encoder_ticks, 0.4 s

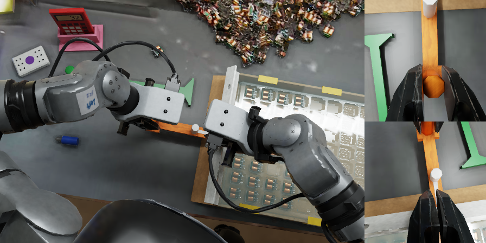R joints -63 -37 58 -7 31 39 48, 238 35 78, -13 65 -75, 98 18 -2, 4. L joints -36 77 -36 -35 -34 55 -41, 219 130 63, 12 -43 -89, -97 -26 0, 18. Camera 100 17 724, 20 11 -97, 47 -88 0
1327,1626,2708,1968,2397,2492,2592,4,1640,2925,1643,1649,1664,2676,1577,18

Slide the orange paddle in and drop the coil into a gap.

1328,1626,2711,1962,2395,2491,2590,3,1641,2925,1644,1649,1664,2676,1577,0
